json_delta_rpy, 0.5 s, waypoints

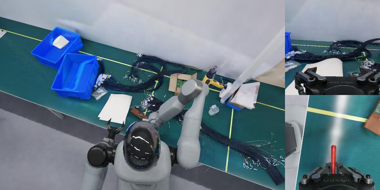R 242 -75 53, 0 -1 -100, 99 -15 0, 11. L 306 208 168, 95 -18 -24, -18 -98 1, 102. Camera -119 -12 1398, 46 2 -89, 3 -100 -1

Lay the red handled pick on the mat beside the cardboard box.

{"right": {"position": {"x": -1.0, "y": 1.1, "z": 62.4}, "rotation": {"roll": 0.2, "pitch": 0.0, "yaw": 0.3}, "grip": 0.00}}
